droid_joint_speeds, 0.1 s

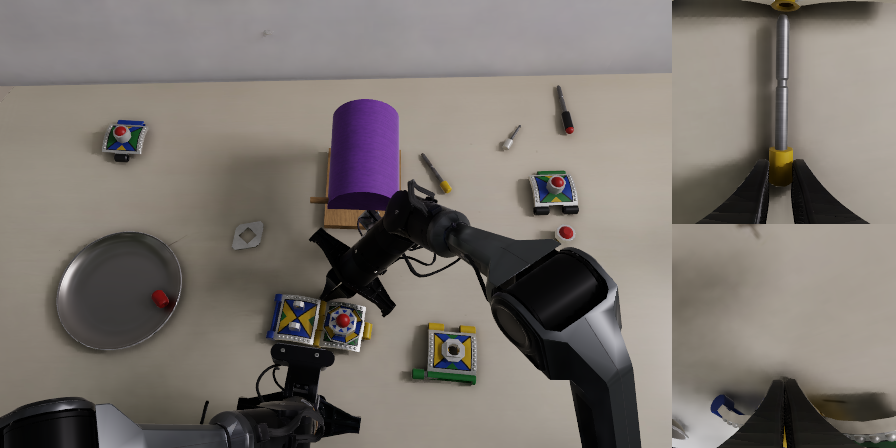R joints 26 129 -79 48 48 39, 291 35 17, -20 53 -82, -66 -69 -28, 0. L joints -75 99 -37 24 30 -87, 116 69 19, 24 -1 -97, -15 -99 -3, 12. Camera 10 -1 872, 43 3 -90, 1 -100 -3

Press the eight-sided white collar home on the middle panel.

[0.00, 0.00, 0.00, 0.00, 0.00, 0.00, 1.00, 0.06, 0.01, -0.02, -0.01, 0.00, 0.07, 1.00]
